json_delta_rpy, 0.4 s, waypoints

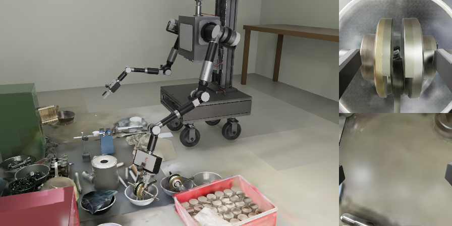R 700 -431 286, 72 -2 -69, -2 -100 0, 82. L 673 664 111, 36 21 -91, 49 -87 0, 57. Base. Camera 991 2009 1007, -31 -89 -34, -94 33 0

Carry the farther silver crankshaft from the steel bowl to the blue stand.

{"right": {"position": {"x": 0.0, "y": -0.2, "z": 0.0}, "rotation": {"roll": -0.1, "pitch": 0.0, "yaw": 0.0}}, "left": {"position": {"x": 0.3, "y": -1.6, "z": -4.0}, "rotation": {"roll": -0.1, "pitch": 0.0, "yaw": -0.7}, "grip": 0.60}, "base": {"forward": -0.1, "left": 0.1, "turn_left": 0.0}}
